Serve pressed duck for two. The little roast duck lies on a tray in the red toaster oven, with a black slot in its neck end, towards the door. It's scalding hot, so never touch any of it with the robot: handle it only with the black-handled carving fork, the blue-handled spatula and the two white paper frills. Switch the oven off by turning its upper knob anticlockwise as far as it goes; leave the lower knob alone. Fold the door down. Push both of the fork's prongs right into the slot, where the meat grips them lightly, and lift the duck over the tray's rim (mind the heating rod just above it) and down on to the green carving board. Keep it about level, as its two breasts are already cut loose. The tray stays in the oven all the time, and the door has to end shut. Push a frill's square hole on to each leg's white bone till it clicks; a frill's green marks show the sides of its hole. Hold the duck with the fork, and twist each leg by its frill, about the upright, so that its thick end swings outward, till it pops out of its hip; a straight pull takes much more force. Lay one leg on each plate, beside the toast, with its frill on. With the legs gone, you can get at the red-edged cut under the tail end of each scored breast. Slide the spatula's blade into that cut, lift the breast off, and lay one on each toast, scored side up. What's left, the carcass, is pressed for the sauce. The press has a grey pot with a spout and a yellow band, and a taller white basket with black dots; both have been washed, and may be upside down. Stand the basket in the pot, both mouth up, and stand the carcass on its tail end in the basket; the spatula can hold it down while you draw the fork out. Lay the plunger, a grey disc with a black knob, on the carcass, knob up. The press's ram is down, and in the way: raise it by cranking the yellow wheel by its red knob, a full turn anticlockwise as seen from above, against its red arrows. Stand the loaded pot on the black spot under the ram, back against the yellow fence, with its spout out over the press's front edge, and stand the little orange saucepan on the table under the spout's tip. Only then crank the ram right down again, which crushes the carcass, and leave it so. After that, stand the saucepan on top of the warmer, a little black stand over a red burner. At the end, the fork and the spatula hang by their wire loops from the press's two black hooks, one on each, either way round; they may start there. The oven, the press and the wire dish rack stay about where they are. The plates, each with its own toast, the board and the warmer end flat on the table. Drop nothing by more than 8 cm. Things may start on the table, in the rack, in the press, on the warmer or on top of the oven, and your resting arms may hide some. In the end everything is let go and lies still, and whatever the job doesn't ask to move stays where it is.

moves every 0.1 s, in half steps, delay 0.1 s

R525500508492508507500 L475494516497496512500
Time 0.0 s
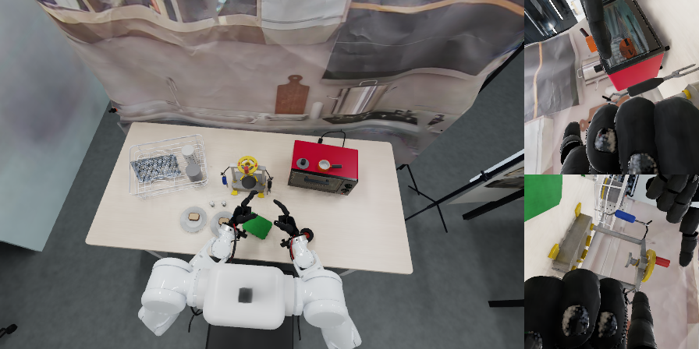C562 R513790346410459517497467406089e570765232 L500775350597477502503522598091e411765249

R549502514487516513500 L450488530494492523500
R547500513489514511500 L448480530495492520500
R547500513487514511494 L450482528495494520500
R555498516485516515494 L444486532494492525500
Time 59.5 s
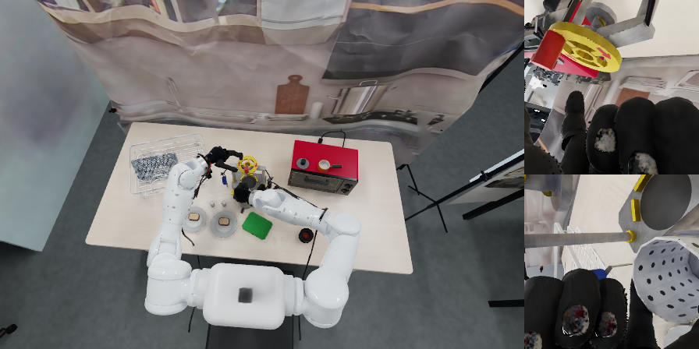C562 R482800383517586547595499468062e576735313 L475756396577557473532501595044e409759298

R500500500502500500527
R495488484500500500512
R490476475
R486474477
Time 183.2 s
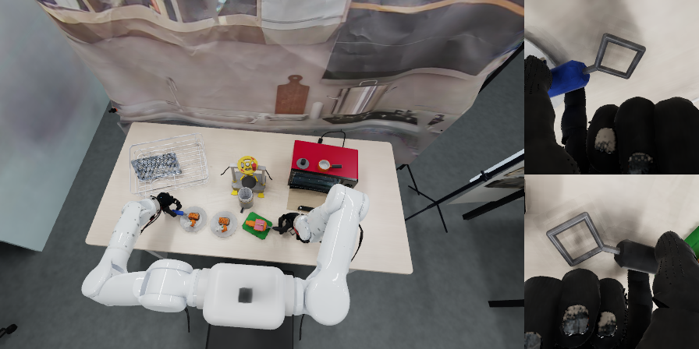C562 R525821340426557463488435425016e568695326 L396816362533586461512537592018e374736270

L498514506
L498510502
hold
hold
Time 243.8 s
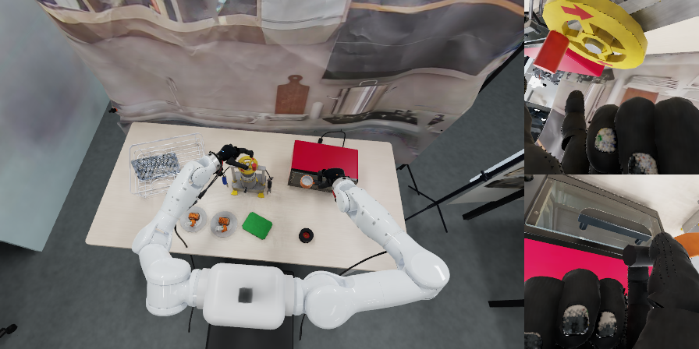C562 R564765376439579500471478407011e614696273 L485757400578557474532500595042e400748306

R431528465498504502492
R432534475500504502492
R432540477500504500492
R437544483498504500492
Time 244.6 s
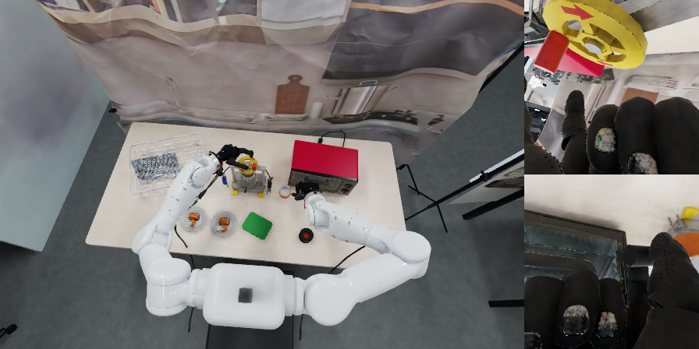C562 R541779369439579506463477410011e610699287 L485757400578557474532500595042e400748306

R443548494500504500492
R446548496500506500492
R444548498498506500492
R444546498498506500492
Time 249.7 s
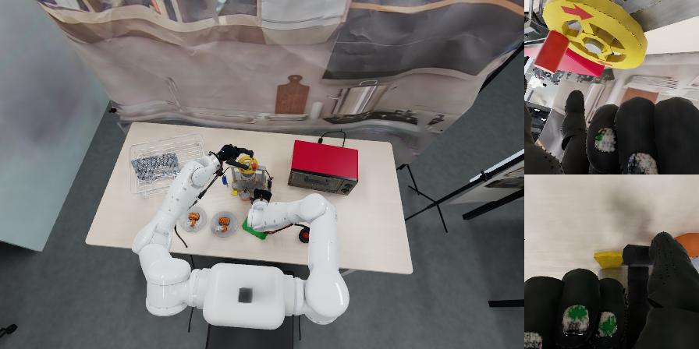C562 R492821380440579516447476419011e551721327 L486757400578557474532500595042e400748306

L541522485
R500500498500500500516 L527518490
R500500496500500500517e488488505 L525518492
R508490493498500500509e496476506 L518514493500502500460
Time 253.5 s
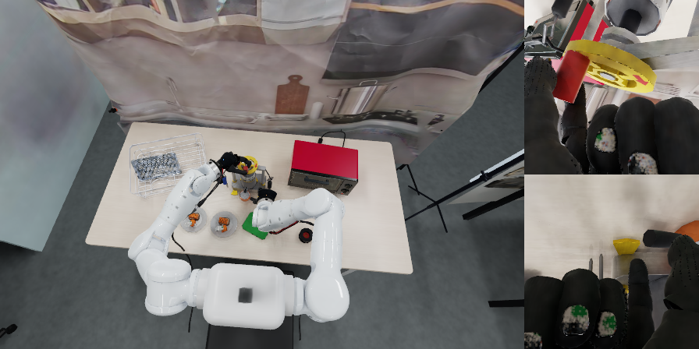C562 R497814378440579516447476419030e555711329 L485762394578557474532499595015e397750300

L470502524
L472502530
L482502533
L489502535
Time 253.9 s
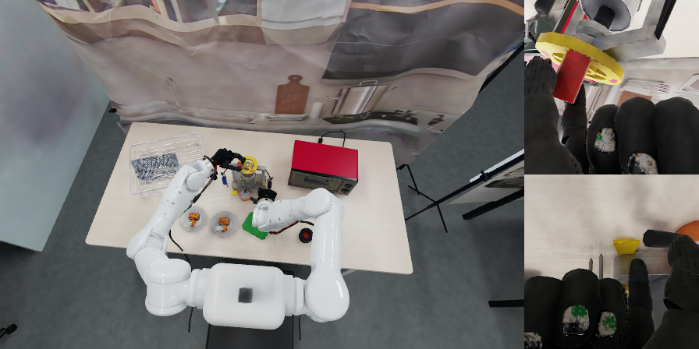C562 R497814378440579516447476419030e555711329 L478762399578557474532499595015e397748302

L497502536
L503502536
L508502531
L512502529
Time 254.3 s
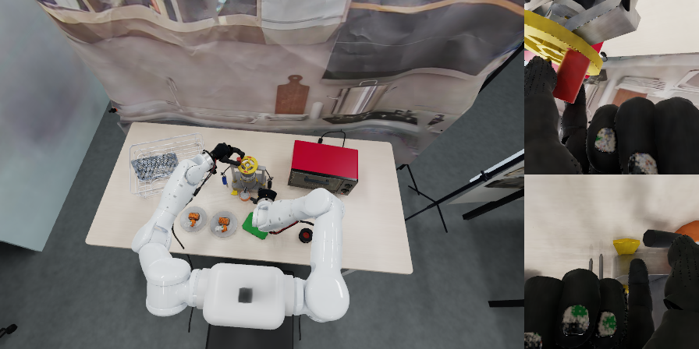C562 R497814378440579516447476419030e555711329 L478762406578557474532499595015e400747307

L518502525
L522502520
L525502516
L529502512
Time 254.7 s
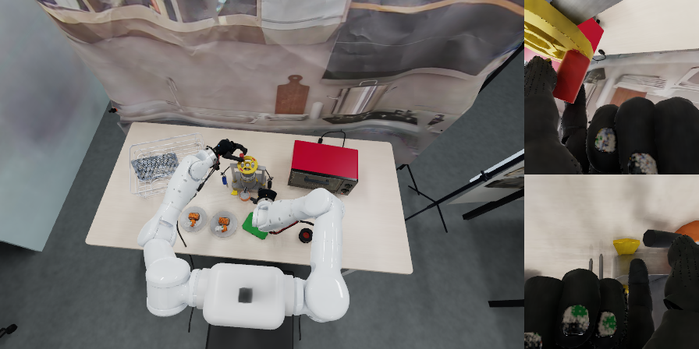C562 R497814378440579516447476419030e555711329 L481762411578557474532499595015e405746312

L533502508
L534502506
L536502499
L538502495
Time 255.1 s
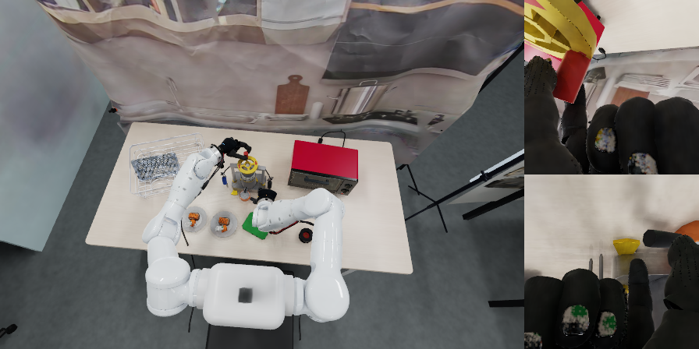C562 R497814378440579516447476419030e555711329 L485762413578557474532499595015e408746314

L537502491
L539502487
L539502481
L536502477
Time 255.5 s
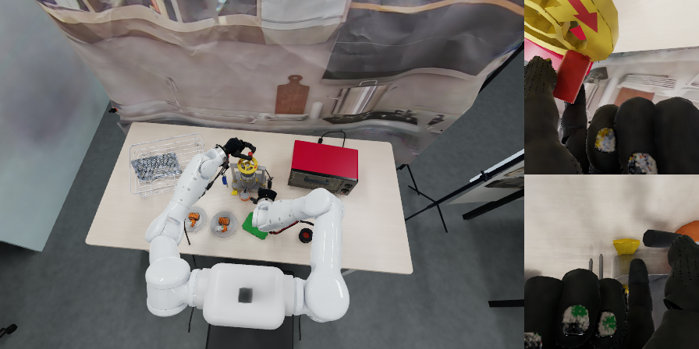C562 R497814378440579516447476419030e555711329 L491762413578558475531500595014e411746315

L536502471
L538502465
L531502460498506500492
L525504458498506500500
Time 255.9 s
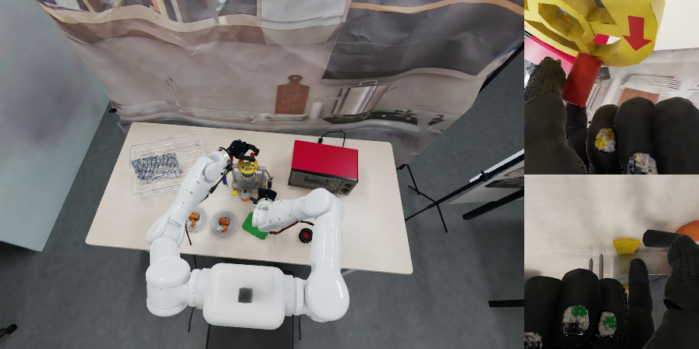C562 R497814378440579516447476419030e555711329 L496762409578558475530500595004e411748313

L511498465
L508500465
L502500466
L498498466
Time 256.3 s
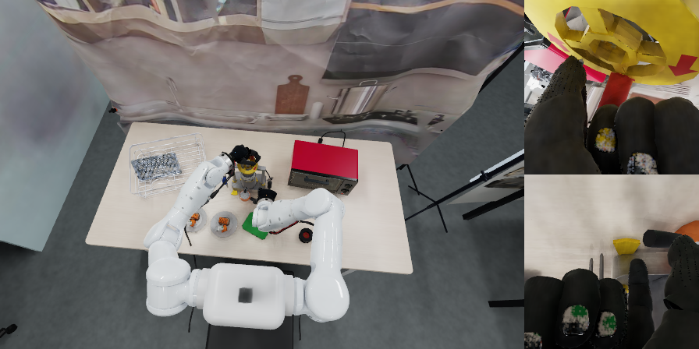C562 R497814378440579516447476419030e555711329 L497762402577558474531500595000e408750309

L492500469
L488496471
L482496475
L482494477
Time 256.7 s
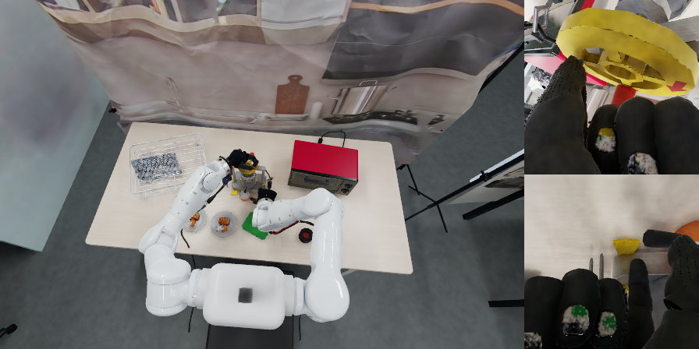C562 R497814378440579516447476419030e555711329 L494763397577558474532501595000e404751305

L481496481
L479496485
L487496491
L489496493
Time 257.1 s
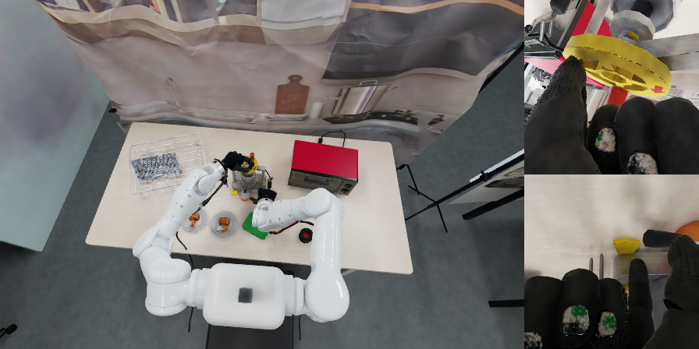C562 R497814378440579516447476419030e555711329 L490763395577558474531501595000e400751302

L489496493
L488496495
L494496494
L494496496
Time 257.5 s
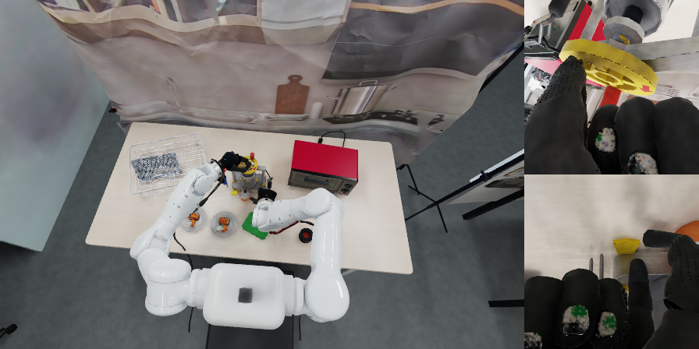C562 R497814378440579516447476419030e555711329 L487763394577558474531501595000e398750301

L492496497
L490498499
L494498498
hold
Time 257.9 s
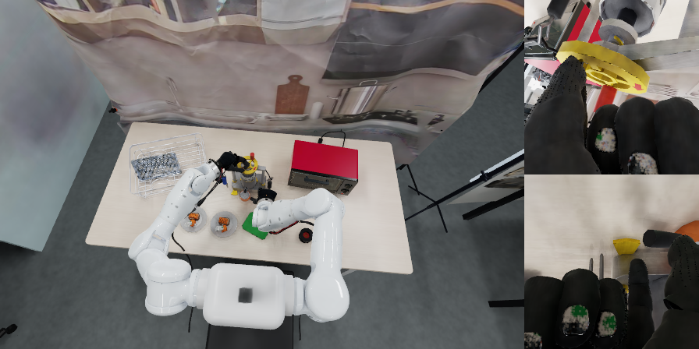C562 R497814378440579516447476419030e555711329 L484763394577558474532500595000e397750300

L504498496
L504498496
L504496496
L504496498
L504496498
L506496496
L506496496
L506496498
L506496498
L506496496
L506496496
L506496496
L506496496
L506496496
L504498498
hold
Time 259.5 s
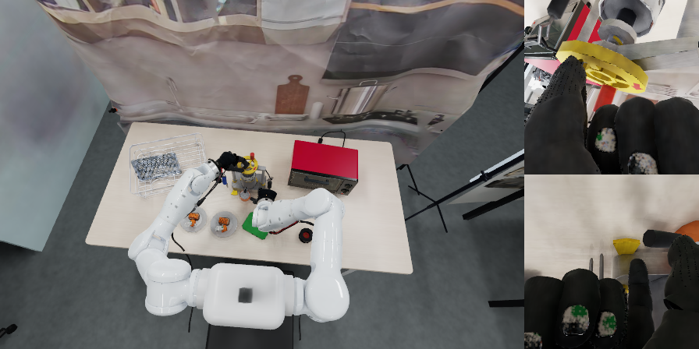C562 R497814378440579516447476419030e555711329 L484762394577558474532500595000e397750300

hold
hold
L497482516500492500522
L492466535500480500522
L495468542502470500521
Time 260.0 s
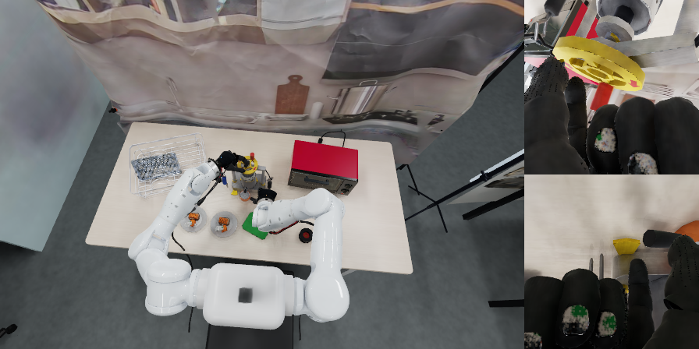C562 R497814378440579516447476419030e555711329 L484761396578558477528501596011e397750301

L501484538502464500509
L506492532502466498511
L506494524502472498508
L505496520500476500500
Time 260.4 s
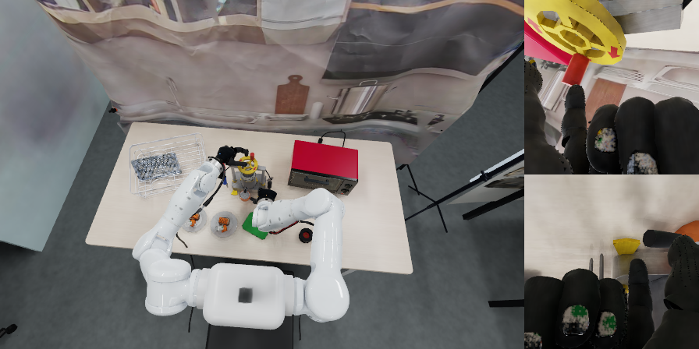C562 R497814378440579516447476419030e555711329 L483758405582558497503500600030e400752301

L505498510500488500500
L505498508502490500508
L501498514502486500507
L505498512500486500500
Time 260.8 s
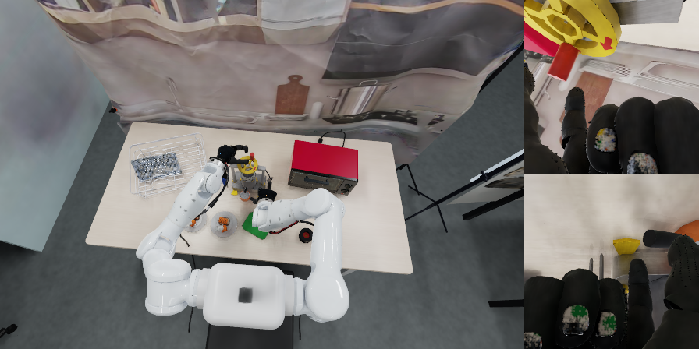C562 R497814378440579516447476419030e555711329 L483757408581558507492500600037e403753301

L505498512500486500500
L505494514502486500500
L505496510502490500500
L502496504
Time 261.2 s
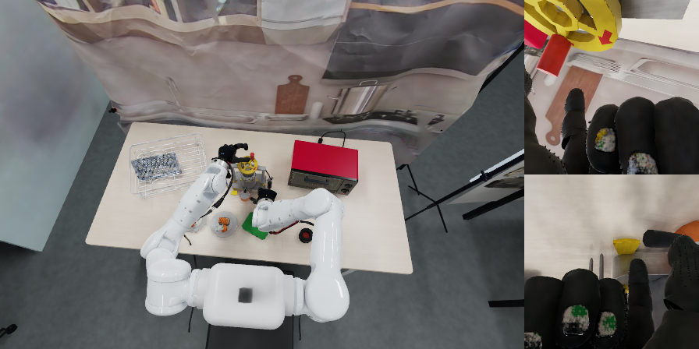C562 R497814378440579516447476419030e555711329 L484757410580558515482500598038e406755302

hold
hold
hold
L512506503
L524514504
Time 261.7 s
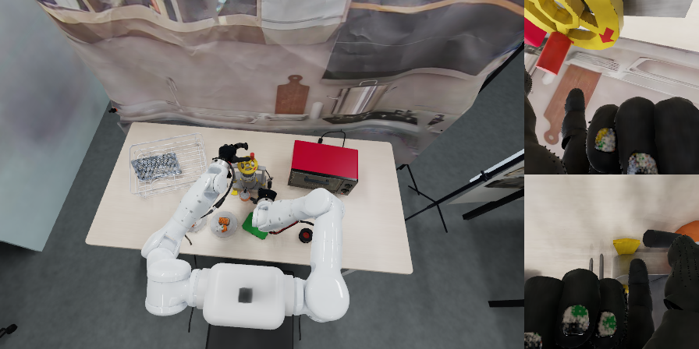C562 R497814378440579516447476419030e555711329 L484757411580558516481500598038e407755302

L526520504
L518516505
L512510505
L510510503
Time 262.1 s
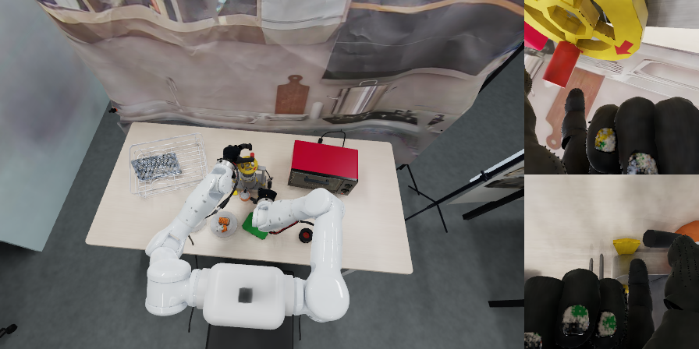C562 R497814378440579516447476419030e555711329 L489760411580558516481499598038e410756303

L510510503
L512512503
L512510503
L508508503
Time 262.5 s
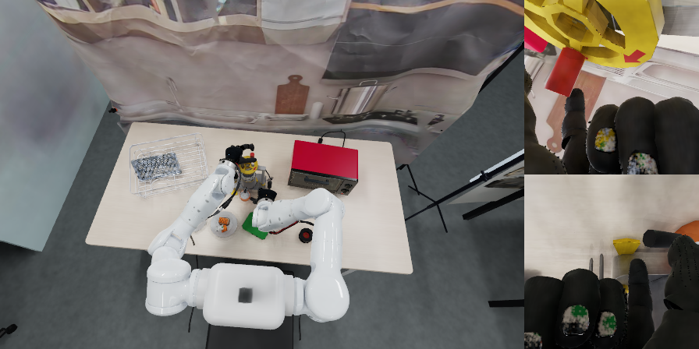C562 R497814378440579516447476419030e555711329 L491761412580558516481499598038e412756304

L504506502498500500460
L500504502500500500460
L500502500500500500487
L500502500500500500487
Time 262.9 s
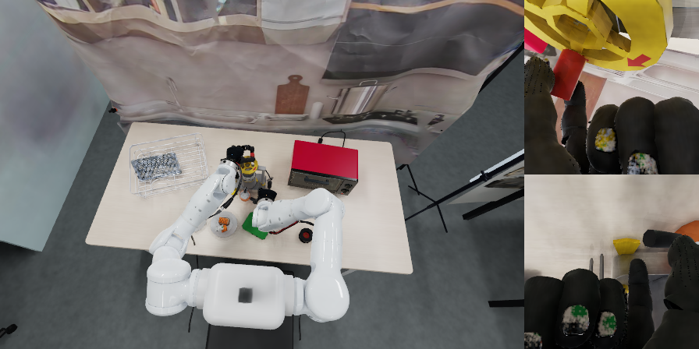C562 R497814378440579516447476419030e555711329 L492762412580558516481500598017e413756304

L500504500498500500487
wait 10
L508502493
L517502489
L523502482
L526502476
L524502470
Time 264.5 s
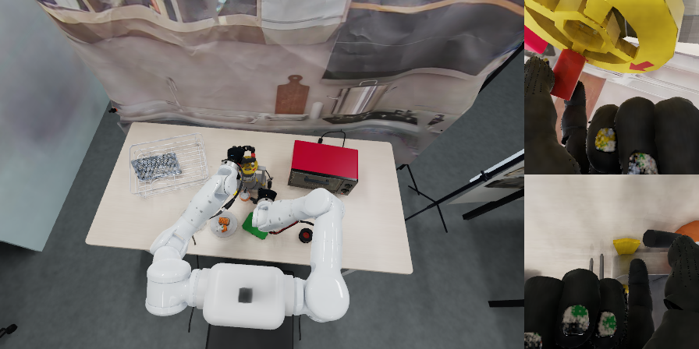C562 R497814378440579516447476419030e555711329 L493762411580558517479500598017e413757304

L522502468
L514502469
L510502469
L504502470
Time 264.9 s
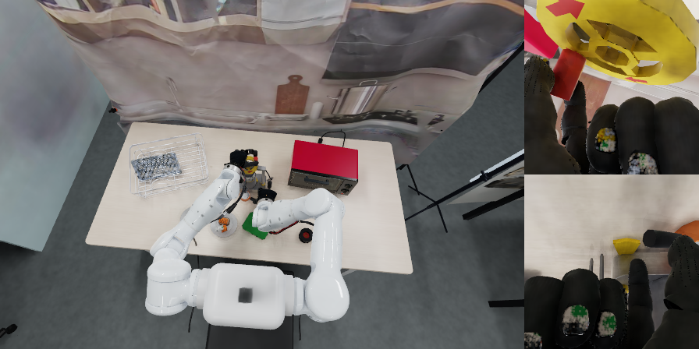C562 R497814378440579516447476419030e555711329 L496762407580558517480500598017e413758302

L500502470
L496502472
L492502475
L488502477
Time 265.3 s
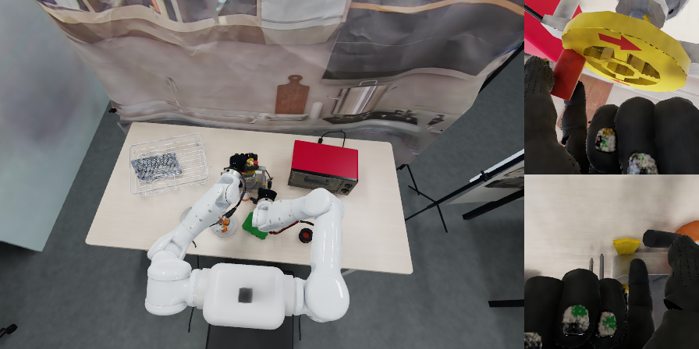C562 R497814378440579516447476419030e555711329 L496762401580558516480500598017e411759299

L486502477
L482502479
L481502481
L477502484
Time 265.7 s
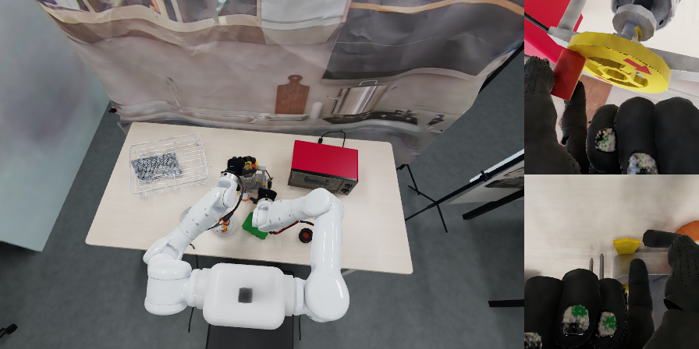C562 R497814378440579516447476419030e555711329 L493762397580558516481500598017e407759295

L475502486
L475502490
L475502492
L482502495
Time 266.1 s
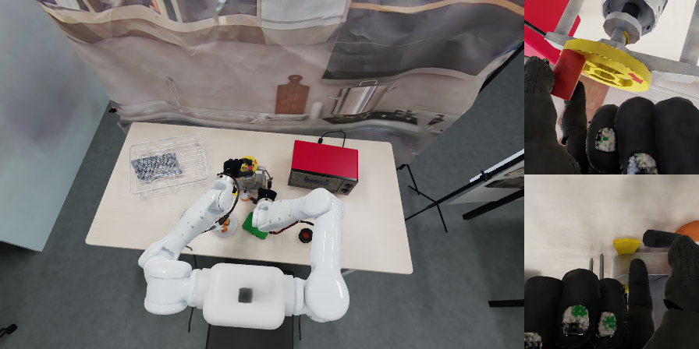C562 R497814378440579516447476419030e555711329 L489762394580558516481500598017e404759293

L484502497
L484502497
L482502497
L486502499
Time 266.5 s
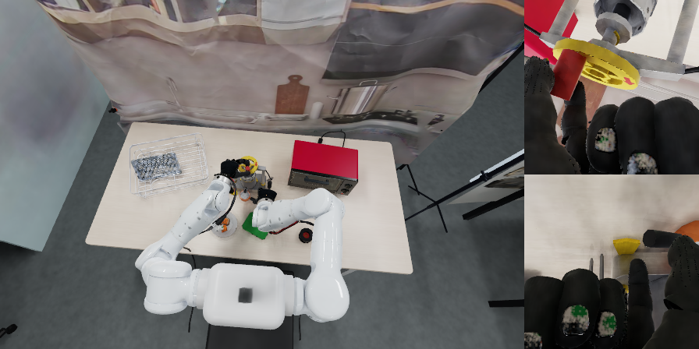C562 R497814378440579516447476419030e555711329 L486762394580558516481500598017e402758291

L486502499
L484502499
L484502499
L490502499
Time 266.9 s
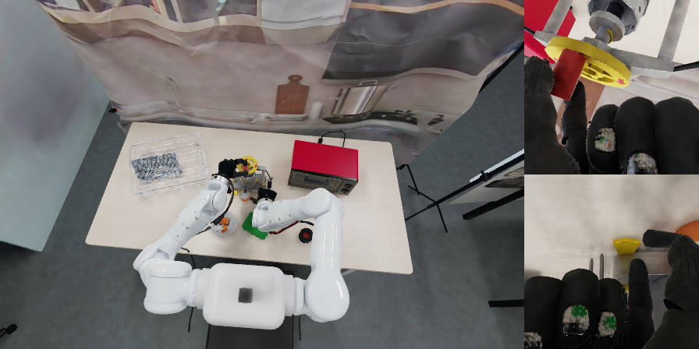C562 R497814378440579516447476419030e555711329 L484762394580557515481500598017e401758290

L492502501
L492502501
L492502501
L492502501
L492502503
L492502503
L492502501
R492510503500498500500 L494502500500500500514
R484518505502494500500 L496500500500500500507
R483524509502494500500 L498500500500498500525
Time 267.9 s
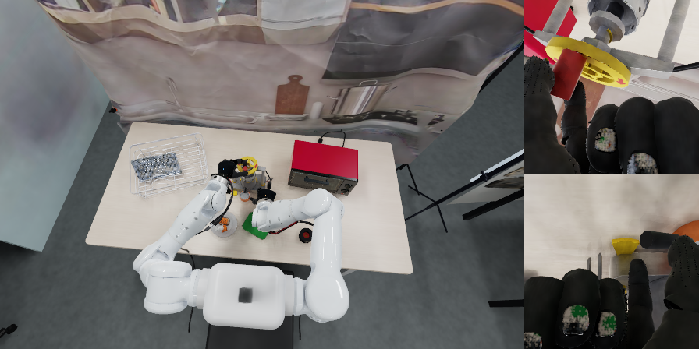C562 R496815378440579515448476418030e554712329 L484762394581557515482500598018e400758290

R487526509500496498500 L500498502502498500521
R485524509500494498500 L482484495502500500510
R483524509502494500500 L459472491
R493514509502498500469 L439466490
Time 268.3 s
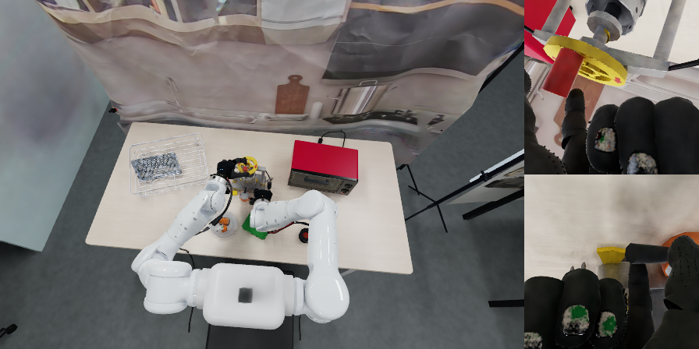C562 R492820379440579513452477416030e550715329 L481761393581557515481501598039e398757289

R500506504500500500469 L435468489
R502502504500500500491 L429478487
R502502502500500500491 L427486487
R504502502500500498491 L447492490
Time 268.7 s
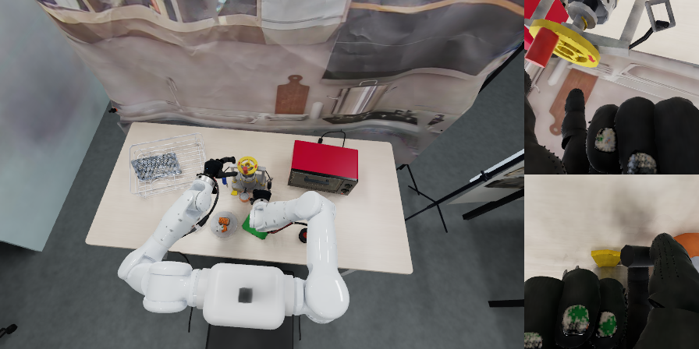C562 R491821379439579513452477415012e548717329 L468756391581557515481501598039e390752283

R504502502 L449492492
R502500502 L447490490
L445492492
R502502502 L469494494
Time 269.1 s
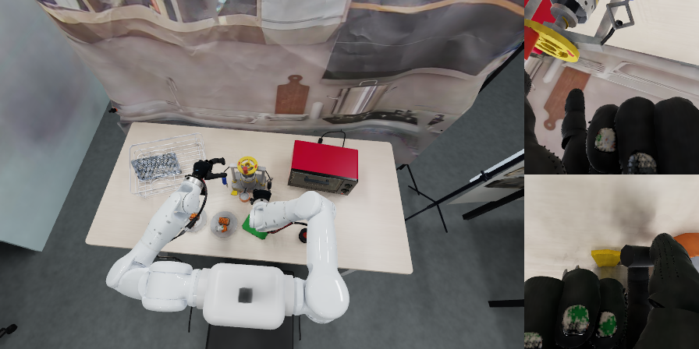C562 R491821379440579513453477415012e548716329 L458755389581557515481500598039e384748277

R502502502 L476494496
R502502502 L475494494
R504502502 L474494496
R504502502 L478494496
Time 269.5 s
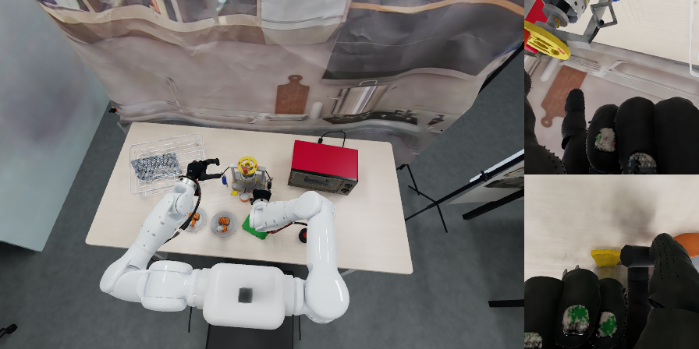C562 R491821379440579513453477415012e548716329 L452754388581557515481500598039e381746274

R502500502 L482494497
L484496497
L486496497
L484496497
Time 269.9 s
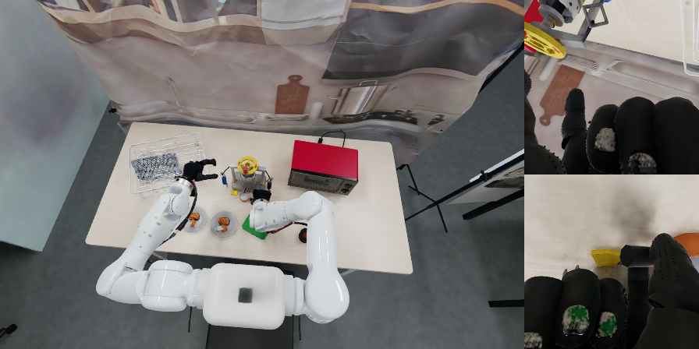C562 R491821379440579513453477415012e548716329 L449754387581557515481500598039e380744272

L486494497
L492496499
L498496500
hold
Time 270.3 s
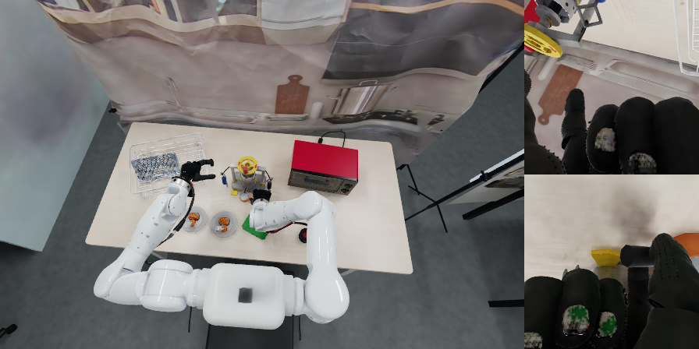C562 R491821379440579512452477415012e548716329 L447754387581557516481500598039e379743271

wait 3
R504494494
R507488487
R510484467498500500491
R513484453494500500491
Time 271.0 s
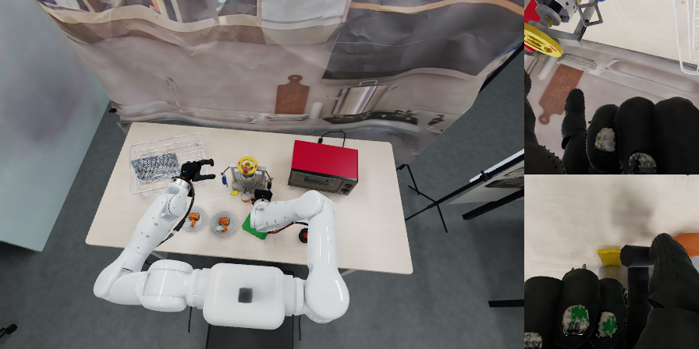C562 R493820378441580513451477416012e550715329 L447754387581557516481500598039e379743271

R520476444
R528468444
R519476457
R529480464498494502491
